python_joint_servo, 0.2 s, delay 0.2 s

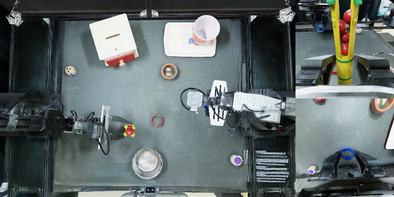R joints -10 -18 47 1 53 -3, 38 -227 88, 2 13 -99, 99 -11 1, 41. L joints -10 0 64 -6 -56 3, -52 68 133, -10 -98 -17, -100 10 0, 29. Camera 3 -6 849, 8 1 -100, 0 -100 -1
right.servo_j([-0.171, -0.317, 0.827, 0.011, 0.925, -0.054])
right.gripper.move(0.041)
left.servo_j([-0.181, 0.007, 1.111, -0.108, -0.974, 0.052])
left.gripper.move(0.029)

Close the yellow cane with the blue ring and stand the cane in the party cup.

right.servo_j([-0.086, -0.363, 0.806, 0.002, 0.762, 0.005])
right.gripper.move(0.000)
left.gripper.move(0.000)
